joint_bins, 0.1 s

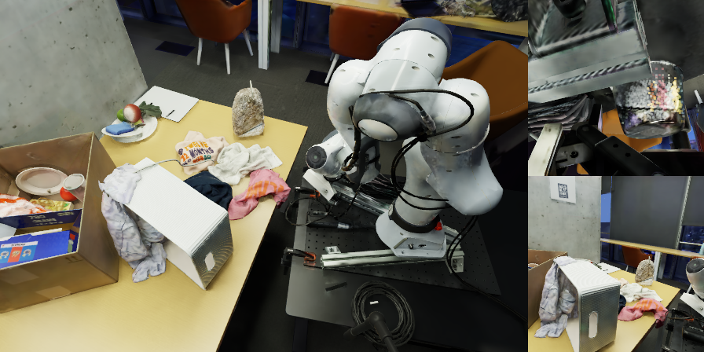R joints 34 30 -57 -163 -55 162 163, 185 -236 79, -38 -53 -76, 79 -62 4, 89. Camera 344 528 980, 13 -59 -79, -98 -22 0

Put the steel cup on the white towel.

127 131 129 128 130 130 127 254
